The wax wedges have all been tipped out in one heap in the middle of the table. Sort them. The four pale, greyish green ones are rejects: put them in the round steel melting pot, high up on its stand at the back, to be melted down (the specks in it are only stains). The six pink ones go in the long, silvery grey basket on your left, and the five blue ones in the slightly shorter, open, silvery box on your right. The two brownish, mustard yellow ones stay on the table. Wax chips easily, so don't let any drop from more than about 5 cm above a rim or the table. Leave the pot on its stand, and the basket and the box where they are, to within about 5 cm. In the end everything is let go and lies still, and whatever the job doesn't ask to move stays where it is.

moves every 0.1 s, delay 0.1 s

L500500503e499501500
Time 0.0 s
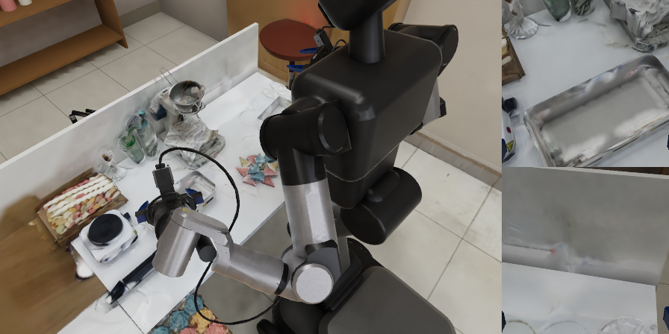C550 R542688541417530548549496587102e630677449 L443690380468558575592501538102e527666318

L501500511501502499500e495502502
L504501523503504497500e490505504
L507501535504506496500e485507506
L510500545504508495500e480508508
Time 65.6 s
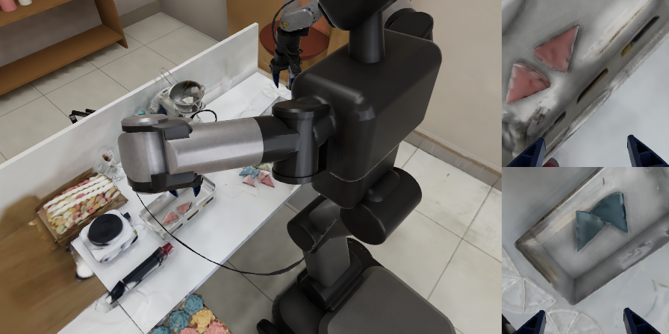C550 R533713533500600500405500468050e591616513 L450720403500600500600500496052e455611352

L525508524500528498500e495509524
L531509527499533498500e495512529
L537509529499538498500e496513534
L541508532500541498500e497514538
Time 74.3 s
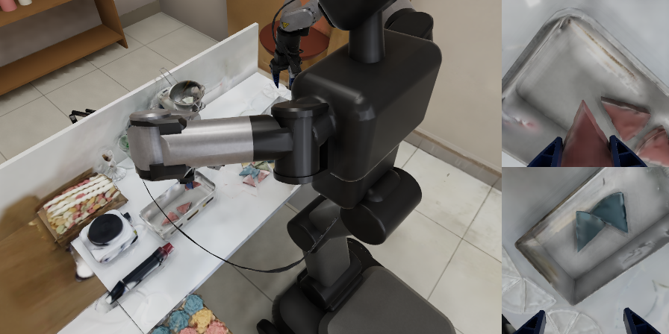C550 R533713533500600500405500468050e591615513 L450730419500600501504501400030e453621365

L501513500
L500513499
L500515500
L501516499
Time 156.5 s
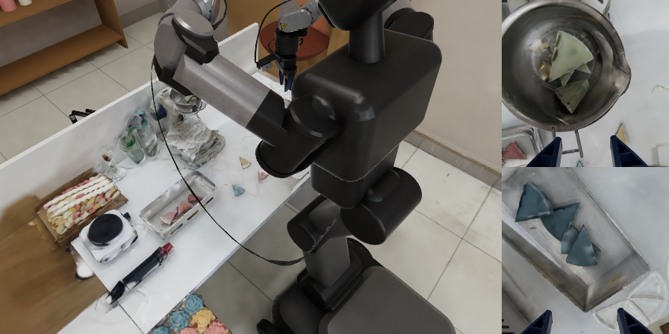C550 R534713529500600500470500595042e589615513 L459663476486597520578498562031e467589399

L529467487
L517480493
L506492499
hold
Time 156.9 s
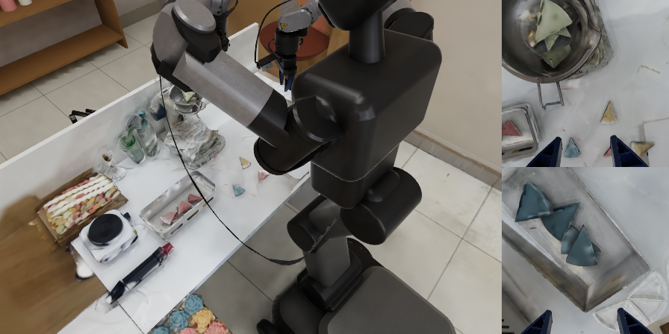C550 R534713529500600500470500595042e589615513 L467655473486597520579498561031e469584395

hold
L501511499499504502500e499503503
L505543496493515506500e498514512
L516585488486531509500e497530524
L535616476481545508500e497545532
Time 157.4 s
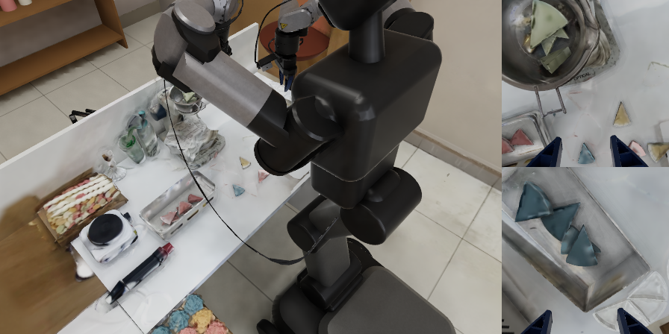C550 R534713529500600500470500595042e589615513 L469671472482597517590510541031e468590400

L556626462480554503500e499555532
L575621449482558497500e502559528
L585602441486555491500e504557522
L579573444490544488500e506547514
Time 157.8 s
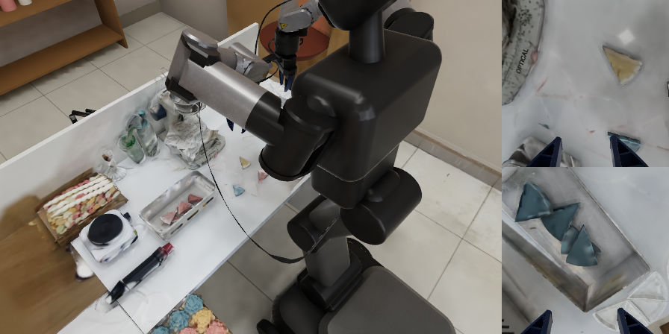C550 R534713529500600500470500595042e589615513 L496717455491600505591510460031e468609410

L554541460494527491500e505531508
L523516482497511496500e503513503
L505504496
hold
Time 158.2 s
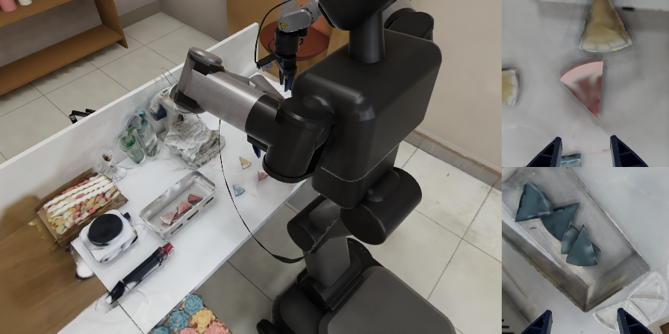C550 R534713529500600500470500595042e589615513 L510728445500600501580500439031e469618413

hold
hold
L501507500500497500512
L500513500500494500512
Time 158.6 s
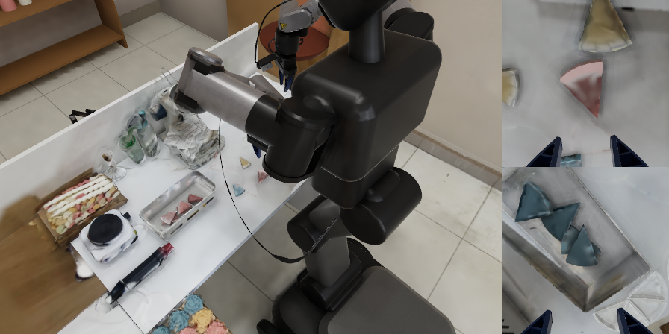C550 R534713529500600500470500595042e589615513 L510728445500600501581500441036e469620412

L500514499500494500507e497523494
L500514499500493500500e496527491
L502514499500492499500
L500514500500493500500
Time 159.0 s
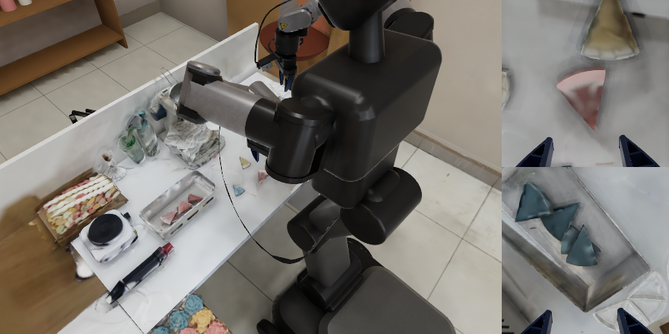C550 R534713529500600500470500595042e589615513 L510734445500600501586500449042e469627411

L501515500500493500500
L501512500500495500500e499521493
L500512499500495500500e499522491
L502513500500493499500
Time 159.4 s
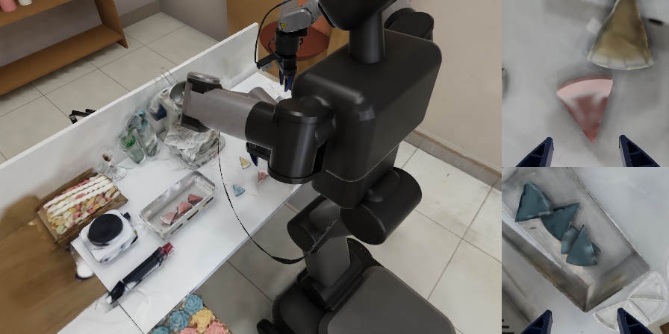C550 R534713529500600500470500595042e589615513 L510739445500600501590501456042e469633410

L500515500500492500500
L501513501500493500500
L501514500500497500500e502517494
L500515500e503518493
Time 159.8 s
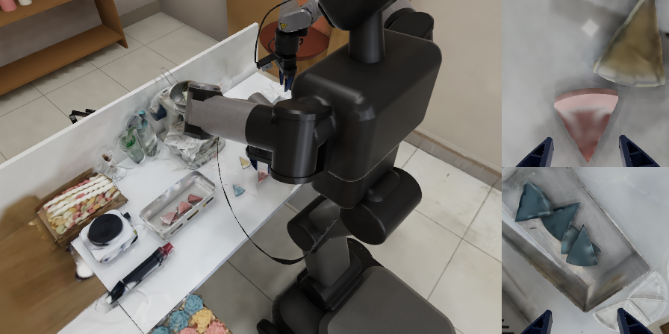C550 R534713529500600500470500595042e589615513 L509745445499600501593501464042e470639408

L502514499
L501511501
L501511501
L500507499500500500494
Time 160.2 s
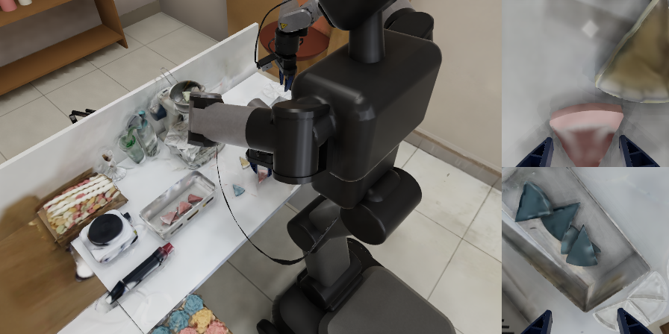C550 R534713529500600500470500595042e589615513 L510750445500600501594501465042e471644407

L500503499500500500494e500506496
L500500500500500500489e500505497
L500500501500500500489
L499500501500500500489
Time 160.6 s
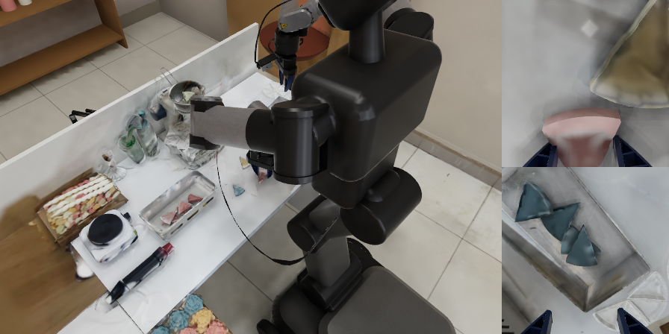C550 R534713529500600500470500595042e589615513 L510751445500600501593501464029e472645407

L499500501500500500489
L499500501500500500489
L499500500500500500494
L500500500500500500494
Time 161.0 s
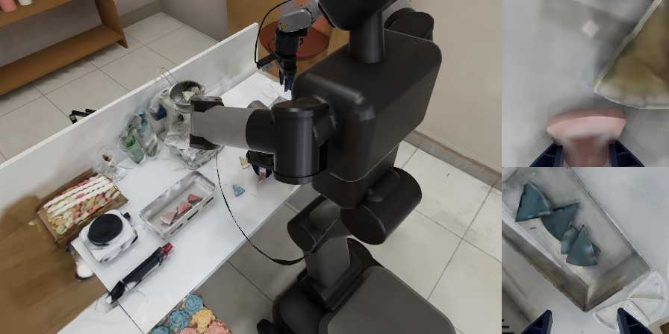C550 R534713529500600500470500595042e589615513 L510751445500600501593501464027e471645407

L500490500500500500494
L501480500500500500504
L500464500
L499454499
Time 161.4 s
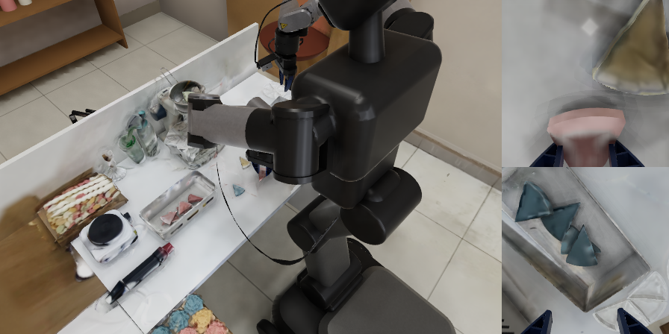C550 R534713529500600500470500595042e589615513 L510743444500600500594500465027e469641406

L497452499
L498455498
L499474499
L499491502
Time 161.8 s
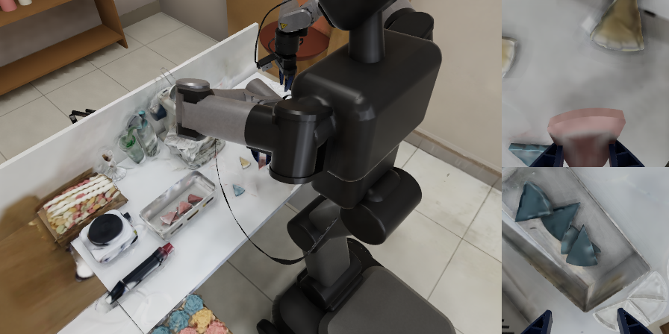C550 R534713529500600500470500595042e589615513 L509727443500600501593501464027e465632404

hold
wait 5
L494501499500498499500e497499495
L477503496499495499500e490498484
L453506490498490499500e483495470
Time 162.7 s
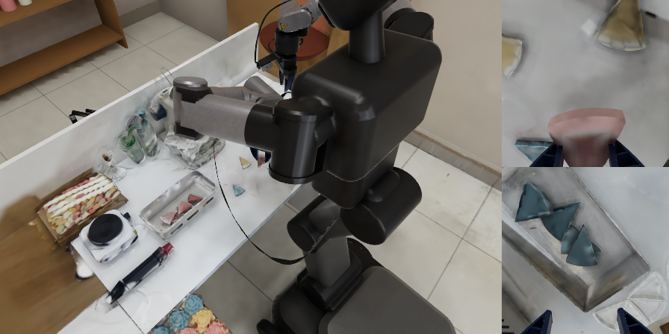C550 R534713529500600500470500595042e589615513 L506727443500600500594500466027e462630400

L432507483498485499500e478492457
L418506474498482499500e478489447
L413504465499481500500e482487442
L414501460501481501500e487485443
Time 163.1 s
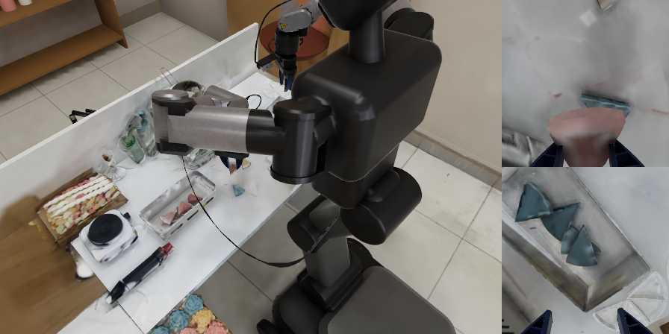C550 R534713529500600500470500595042e589615513 L475729433502600499599498488027e456626383

L424498458501483502500e493485449
L439496461501487502500e497488460
L463497474501492501500e499492475
L485499489500496501500e500497490
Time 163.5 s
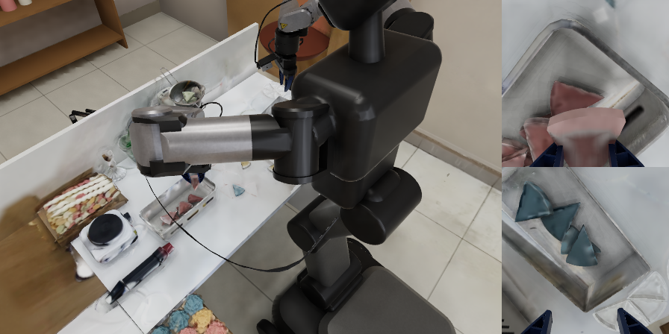C550 R534713529500600500470500595042e589615513 L449728418500600501600500506027e453621367

L498501498
hold
hold
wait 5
L500506500
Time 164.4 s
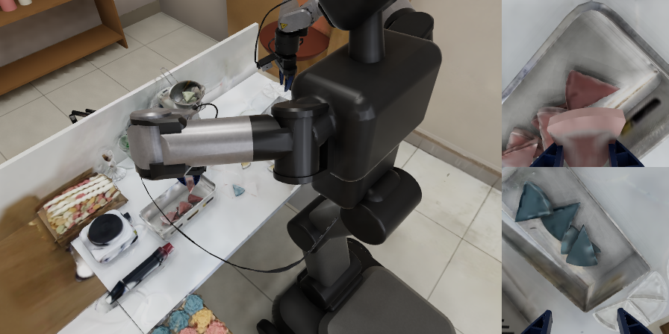C550 R534713529500600500470500595042e589615513 L449728418500600501600500507027e453621365

L500512500
L501515499
L500516498
L500516498
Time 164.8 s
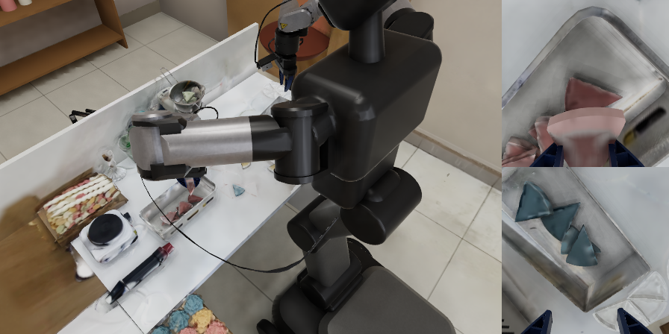C550 R534713529500600500470500595042e589615513 L449733418499600501600501507027e453623366

L500511498
L501511498
L500514499
L501516498
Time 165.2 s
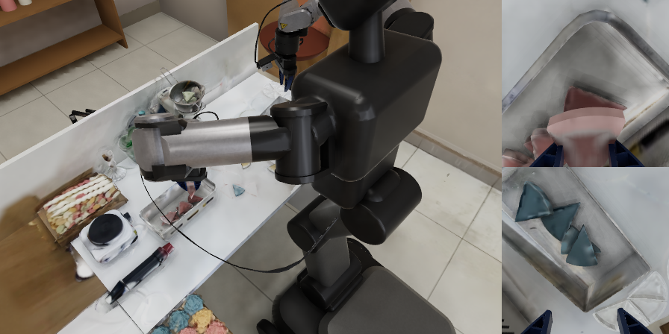C550 R534713529500600500470500595042e589615513 L449738419499600501600501507027e453626368

L501516498
L501513498
L500507498500500500514
L500502498500500500511
